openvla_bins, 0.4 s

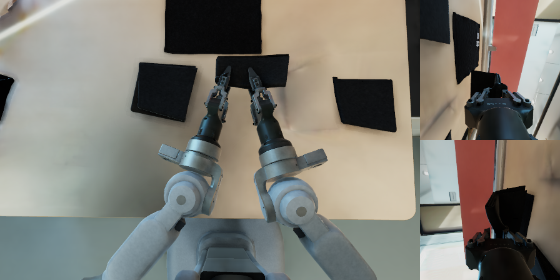R 94 -148 625, -22 -92 33, 6 33 94, 28. L 43 -156 644, 29 -92 27, -11 -31 -94, 29. Camera 826, -3 -12 -99

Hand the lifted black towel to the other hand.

128 130 132 127 128 128 0 128 128 128 128 128 128 0
